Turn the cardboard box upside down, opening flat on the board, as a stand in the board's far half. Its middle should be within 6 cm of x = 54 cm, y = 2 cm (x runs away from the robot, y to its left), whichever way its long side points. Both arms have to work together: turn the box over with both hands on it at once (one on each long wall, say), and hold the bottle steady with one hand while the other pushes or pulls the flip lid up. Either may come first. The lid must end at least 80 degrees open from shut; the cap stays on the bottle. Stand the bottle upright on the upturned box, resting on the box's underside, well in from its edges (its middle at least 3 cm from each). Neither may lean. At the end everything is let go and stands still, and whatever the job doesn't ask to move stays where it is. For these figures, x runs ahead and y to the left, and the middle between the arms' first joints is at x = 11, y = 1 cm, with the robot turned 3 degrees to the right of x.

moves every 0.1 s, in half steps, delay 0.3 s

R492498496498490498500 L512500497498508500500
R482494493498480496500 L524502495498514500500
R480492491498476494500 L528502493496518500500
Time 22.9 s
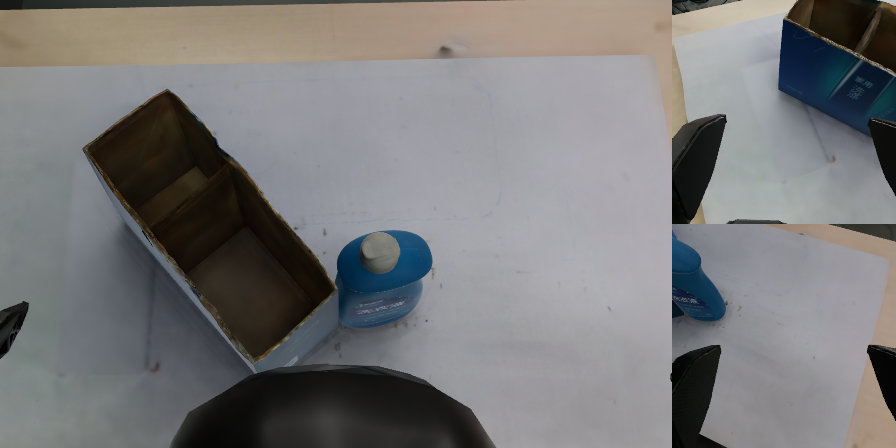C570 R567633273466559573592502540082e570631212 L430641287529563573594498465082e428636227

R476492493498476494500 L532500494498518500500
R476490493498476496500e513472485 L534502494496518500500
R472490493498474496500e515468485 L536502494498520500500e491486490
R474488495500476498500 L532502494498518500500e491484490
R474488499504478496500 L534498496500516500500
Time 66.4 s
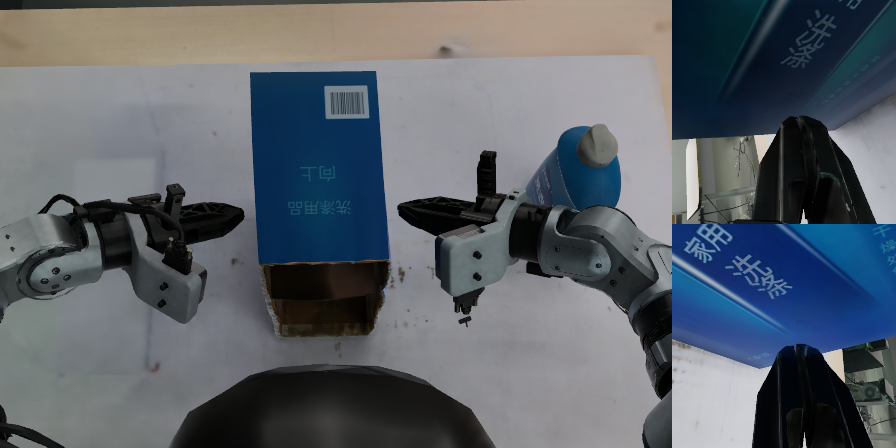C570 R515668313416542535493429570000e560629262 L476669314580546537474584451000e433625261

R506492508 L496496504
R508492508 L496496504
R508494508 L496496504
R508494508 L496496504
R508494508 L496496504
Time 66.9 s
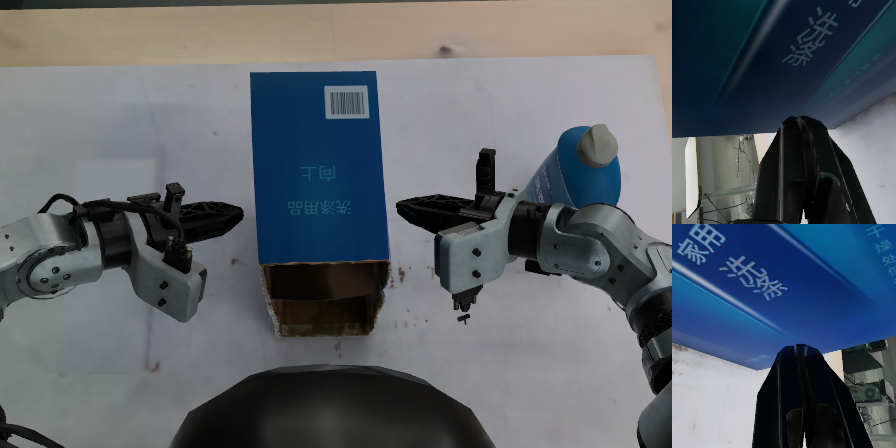C570 R515667314416541535494429570000e559629263 L476669314580547538474583451000e433625261

R508494508 L496496504
R508494508 L496496504
R508494508 L496498504
R508494508 L496498502
R508494508
R506496506
R506496504
R504496504
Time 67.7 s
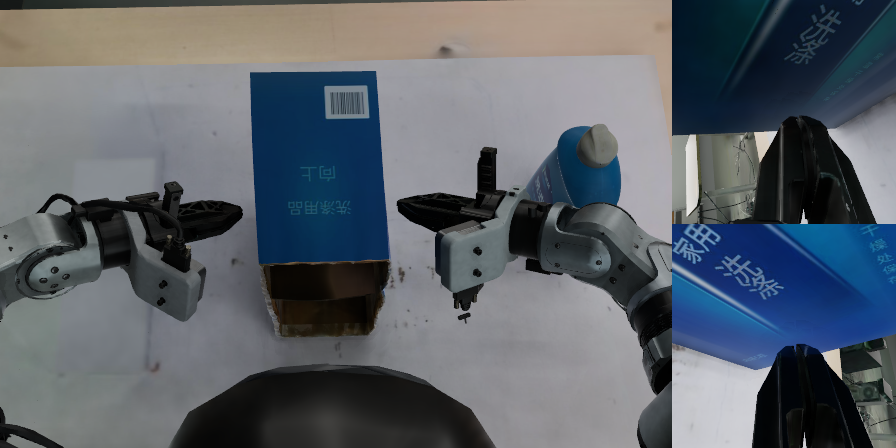C570 R515667314416541535494428569000e559629263 L476669314580546538475584451000e433625261

R504496504
R504496504
R504496504
R504496504
R504496504
R504496504
R504496504
R492496510496504502500 L510500506498498498500
R481496515492504502500 L519500511496498496500
R473496519488504503500 L527502517494498496500
R475494515492504504500 L523500515
R480496509494502504500 L524498509496500498500
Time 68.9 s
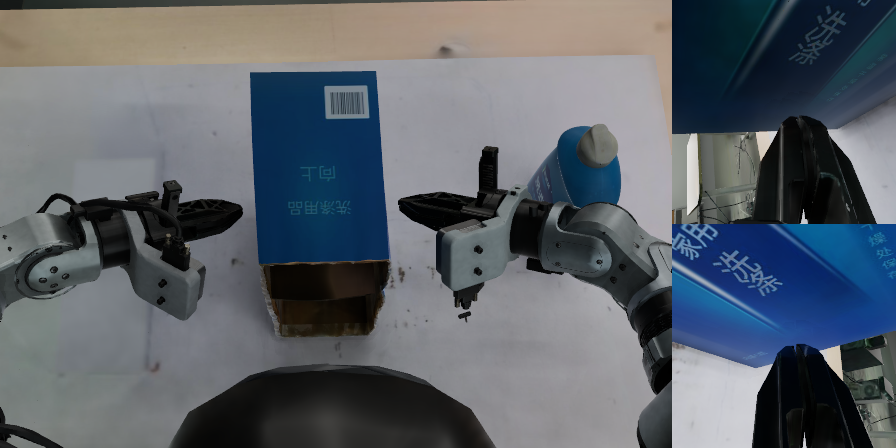C570 R515667315416542536495429571000e559629263 L476668315580545539477584450000e433625261

R474490503496498506500 L526496501496504496500
R468490500498494506500 L534494500498506494500
R468488500498494506500 L540492498498508494500
R460486496498492508500 L542492496498508492500
R456484492497490510500 L546490492498512492500
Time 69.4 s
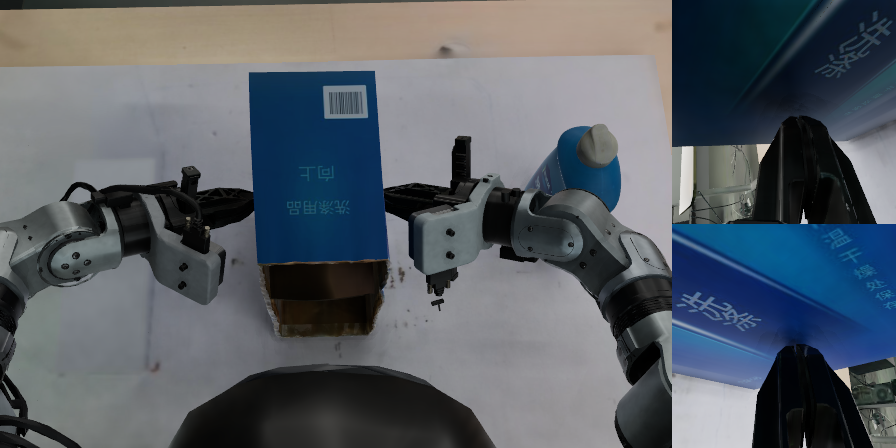C570 R509666316415542533496433574000e556629265 L480668317581544539480583448000e436626263

R460486490499490510500 L545490488500512492500
R463486488501490510500 L545490484500514492500
R461486484502490508500 L545490482501514490500
R463486486502490508500 L545490478499516490500
R465462480508482508500 L545466474505522488500
